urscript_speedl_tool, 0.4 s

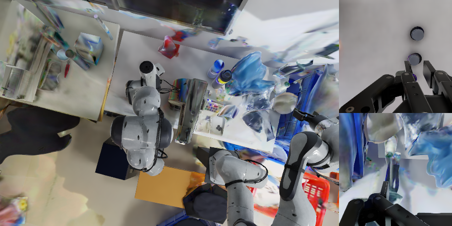R 642 952 82, 8 87 48, -98 -1 18, 88. L -106 1308 300, 0 100 0, -98 0 18, 23. Camera 1326, 0 100 8, 100 0 0

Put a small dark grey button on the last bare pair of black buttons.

speedl(in_tool([0.000, 0.000, 0.000, 0.00, 0.00, 0.00]), a=5) # right
rq_move(0) # right
speedl(in_tool([0.046, -0.082, -0.233, 0.00, 0.00, -0.05]), a=5) # left
rq_move(191) # left
